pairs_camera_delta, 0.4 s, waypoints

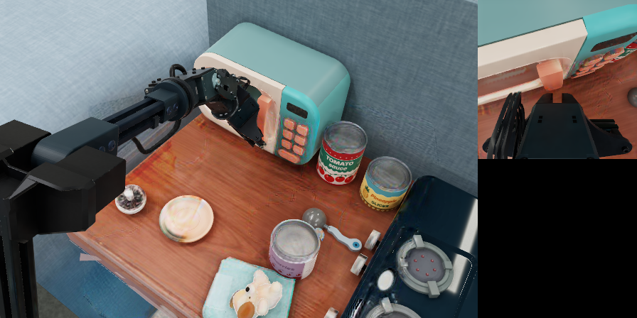R 17 -38 693, 38 33 86, 61 61 -50, 10. Camera 600, 0 -61 -79

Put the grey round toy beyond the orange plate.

position x=-1 y=+31 z=-30 rotation rx=-4.7 ry=-8.4 rz=-7.0 grip=+39
